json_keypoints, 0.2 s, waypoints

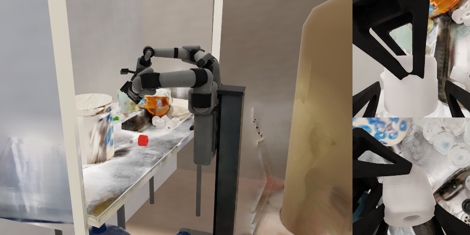R 480 -123 233, 7 68 -73, 57 -63 -53, 47. L 483 -95 223, 47 -79 -39, -74 -13 -66, 78. Base. Camera -337 1697 796, 28 -90 -34, -96 -30 0
{"right": {"points": [471.2, -204.4, 320.8, 460.4, -102.1, 250.5, 498.8, -144.0, 215.4]}, "left": {"points": [425.8, -0.2, 269.6, 446.4, -101.2, 191.1, 519.1, -89.0, 255.3]}, "base": [0.0, 0.0, 0.000]}

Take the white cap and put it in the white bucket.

{"right": {"points": [470.9, -204.3, 320.1, 464.1, -106.6, 246.1, 494.2, -139.5, 218.5]}, "left": {"points": [428.1, -5.4, 267.9, 464.5, -103.8, 203.0, 507.0, -96.4, 241.0]}, "base": [-0.1, 0.0, 0.000]}
